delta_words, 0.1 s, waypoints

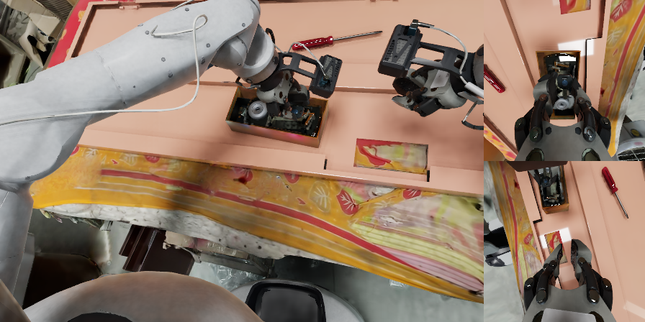R 121 549 303, -59 75 30, 45 0 89, 15. L -69 609 337, 26 96 -9, -32 -1 -95, 24. Camera 732, -27 90 35, 96 29 0

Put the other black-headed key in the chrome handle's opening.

R right 0 tipright 1 open 1 L left 7 down 35 tipnear 3 tipright 9 close 7
